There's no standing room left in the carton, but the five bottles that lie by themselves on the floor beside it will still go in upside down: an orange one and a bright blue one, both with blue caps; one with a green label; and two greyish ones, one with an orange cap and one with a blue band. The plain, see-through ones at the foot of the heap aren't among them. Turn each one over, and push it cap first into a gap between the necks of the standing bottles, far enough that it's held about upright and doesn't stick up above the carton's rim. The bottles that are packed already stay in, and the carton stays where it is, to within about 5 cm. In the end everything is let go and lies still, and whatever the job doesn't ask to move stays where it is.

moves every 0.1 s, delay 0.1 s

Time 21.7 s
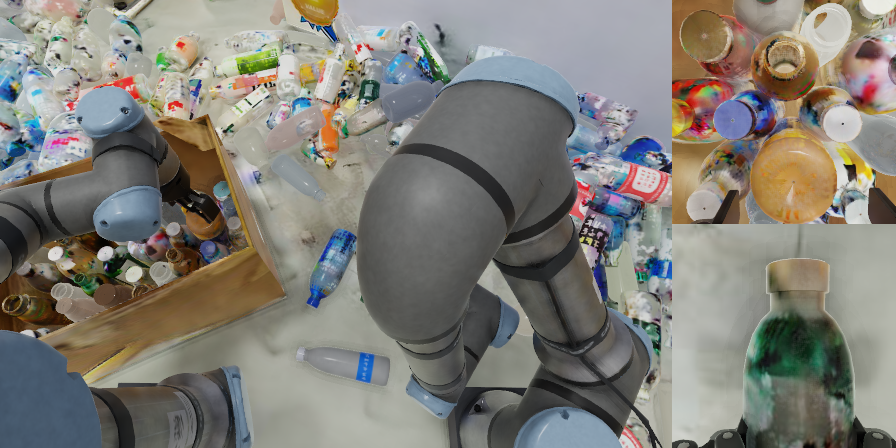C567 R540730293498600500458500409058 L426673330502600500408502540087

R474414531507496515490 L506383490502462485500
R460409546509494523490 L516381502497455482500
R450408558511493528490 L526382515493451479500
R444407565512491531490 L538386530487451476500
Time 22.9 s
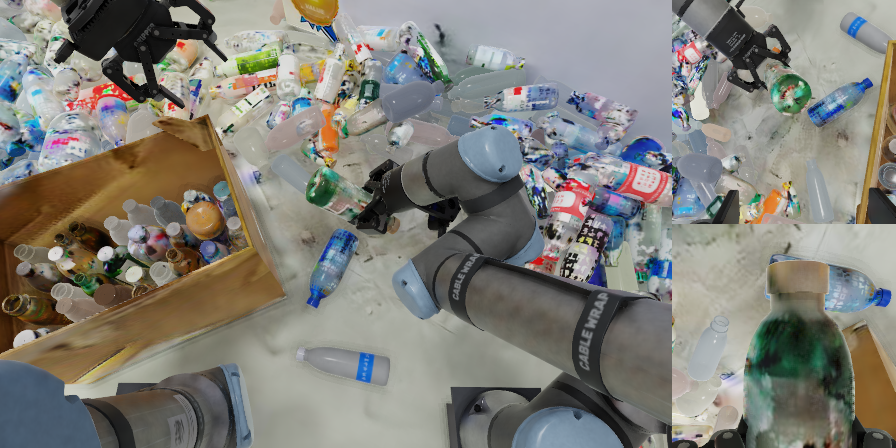C567 R503664335439579512479499402058 L461607351558581494434542437087

R453402559504489521490 L543493515492489490500
R459415551503490518490 L528499509495493494500
R463426543502492515490 L516501505498497496500
R472444531501494510490 L509501502
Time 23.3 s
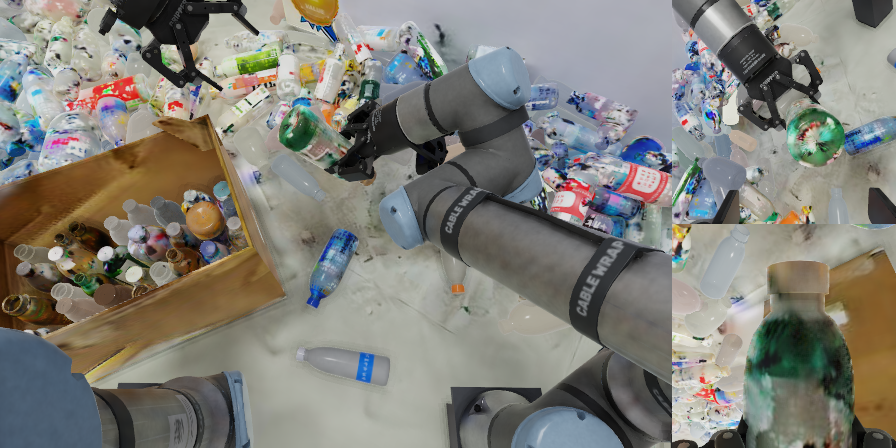C567 R493642348427568509488499401058 L469606354563577494442542430087

R478458522501496507490 L505501501
R486474513501498504490 L502500500
R491485508
R495492505
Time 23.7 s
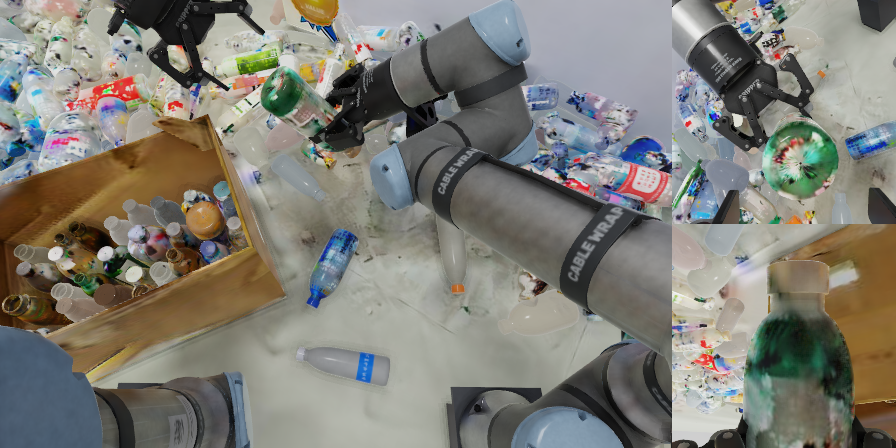C567 R489634351424564507490500400058 L470606354564577494442542430087

R497497503
R499499502
hold
hold
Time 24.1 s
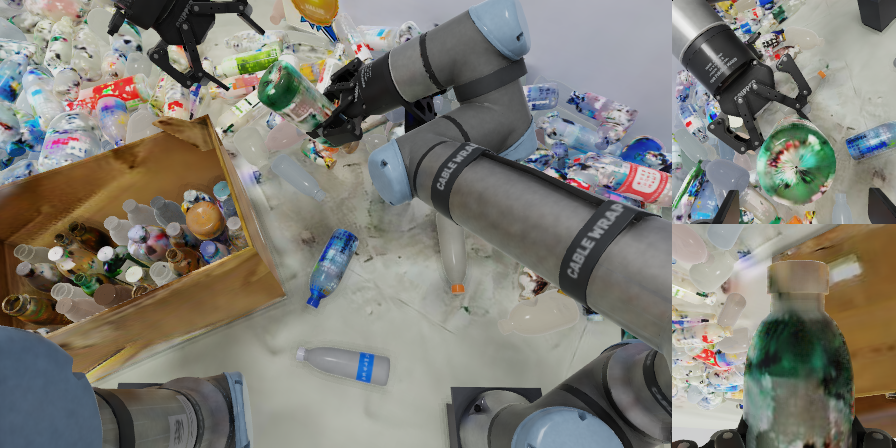C567 R489634352424564507490500400058 L470606354564576494442543430087

hold
L503502500
L506504499
L513510498
L519516497
L525523496
L528528496
